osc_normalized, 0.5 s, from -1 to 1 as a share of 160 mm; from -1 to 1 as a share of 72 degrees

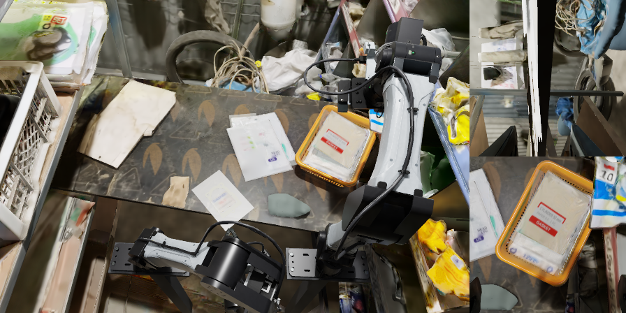R 281 -280 311, 47 -2 -88, -1 -100 2, 98. L 70 22 3, 98 11 -14, -13 -3 -99, 38. Camera -255 -11 883, 56 3 -83, 4 -100 -1

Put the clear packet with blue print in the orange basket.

[0.000, 0.000, 0.000, 0.000, 0.000, 0.000, -1.00, 0.152, 0.058, 0.035, -0.009, 0.007, 0.054, 0.29]
